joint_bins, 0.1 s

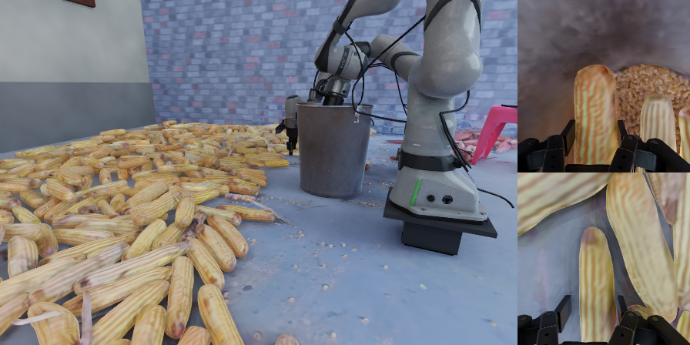R joints -9 55 -1 -93 -23 150 8, 673 -471 20, 5 -22 -97, 3 -97 22, 58. L joints 12 -2 -56 -147 28 142 -69, 352 63 222, 21 23 -95, 4 -97 -23, 53. Camera 55 1175 429, 44 -85 -30, -89 -46 0

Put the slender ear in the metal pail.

128 128 128 128 128 128 128 122 126 136 132 129 141 128 119 37
